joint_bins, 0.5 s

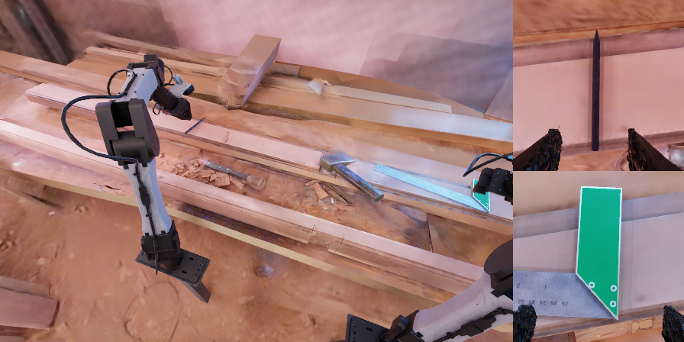R joints -24 109 104 -59 -1 -14, 421 -494 192, 40 -16 -90, -20 -98 9, 82. L joints 28 119 111 -61 18 32, 449 491 156, 43 -12 -89, -16 -99 6, 43. Camera -122 3 742, 57 20 -80, 34 -94 1

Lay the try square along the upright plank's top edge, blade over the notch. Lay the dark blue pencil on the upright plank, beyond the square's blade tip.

130 159 143 140 132 134 191 119 168 164 117 114 122 92
